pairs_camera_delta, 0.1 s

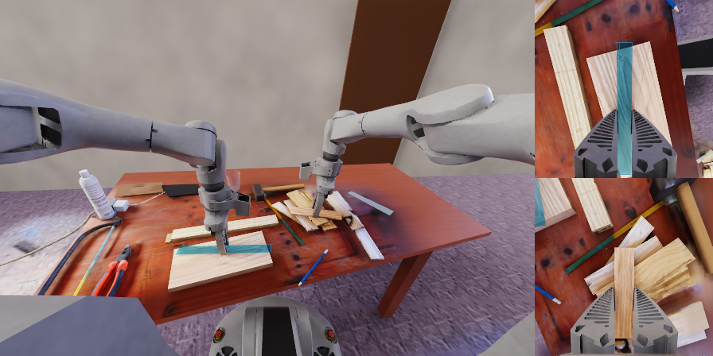R 196 134 803, -9 85 52, 16 -50 85, 42. L -142 229 651, 0 86 50, 3 50 -86, 30. Base. Camera 561, -1 -86 -51

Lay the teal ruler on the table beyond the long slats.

R: rotation rx=+0.0 ry=-0.1 rz=+0.0 grip=-9 | L: position x=+0 y=-2 z=+0 grip=-7 | base forward=+0 left=+0 turn_left=+0.0
